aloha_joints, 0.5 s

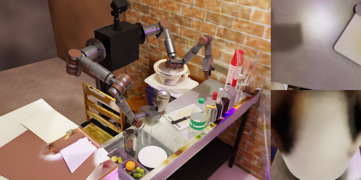R joints -17 91 -63 -60 91 -52 8, 516 3 37, 6 97 -23, 100 -6 1, 72. L joints -141 -105 78 -101 21 135 -14, 655 379 235, 22 -9 -97, 29 -94 15, 72. Torso joints 581. Base. Camera 1511 -1209 1283, -59 57 -56, 70 72 0
[-2.459, -1.828, 1.355, -1.771, 0.375, 2.355, -0.248, 1.00, -0.300, 1.581, -1.100, -1.055, 1.597, -0.911, 0.142, 1.00, 0.581, 0.000, 0.000, 0.000]

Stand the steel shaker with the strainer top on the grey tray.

[-2.459, -1.828, 1.355, -1.771, 0.375, 2.355, -0.248, 1.00, -0.320, 1.626, -1.090, -1.000, 1.603, -0.886, 0.164, 0.44, 0.581, 0.000, 0.000, 0.000]
